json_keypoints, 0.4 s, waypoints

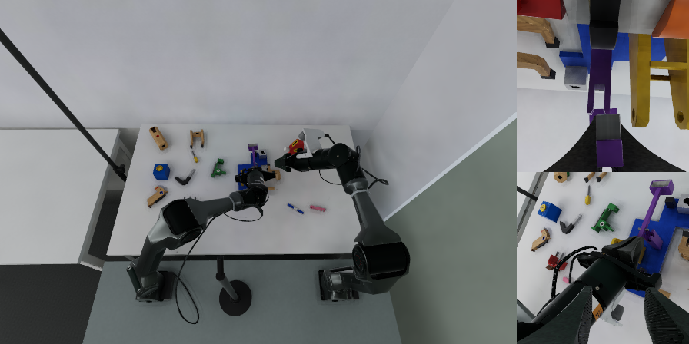R 324 -123 263, 34 64 -68, 38 -76 -53, 41. L 398 -34 101, 80 3 -59, -9 99 -8, 8. Camera -120 -36 980, 50 -1 -87, 0 -100 1
{"right": {"points": [283.1, -199.9, 344.5, 312.9, -99.4, 278.6, 336.0, -145.7, 246.6]}, "left": {"points": [301.7, -37.0, 172.5, 396.9, -20.2, 100.1, 399.4, -47.8, 102.4]}}

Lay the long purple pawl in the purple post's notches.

{"right": {"points": [288.0, -199.8, 340.1, 318.4, -99.3, 274.3, 340.8, -146.2, 241.7]}, "left": {"points": [300.8, -36.2, 178.4, 397.1, -27.8, 106.5, 398.4, -47.6, 108.7]}}
